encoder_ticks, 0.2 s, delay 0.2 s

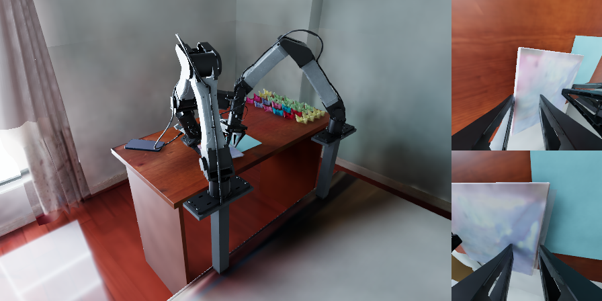R joints 47 127 81 -34 -15 56, 267 36 37, -7 29 -95, -15 -95 -28, 40. L joints -16 111 56 -31 22 -16, 295 157 49, -3 -38 -92, -2 -92 38, 41. Camera -544 744 657, 66 -55 -52, -64 -76 0
2580,3497,2975,1659,1881,2683,40,1862,3307,2690,1699,2301,1868,41

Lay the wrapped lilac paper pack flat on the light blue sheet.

2515,3411,2886,1733,1805,2582,40,1763,3326,2748,1779,2315,1735,40
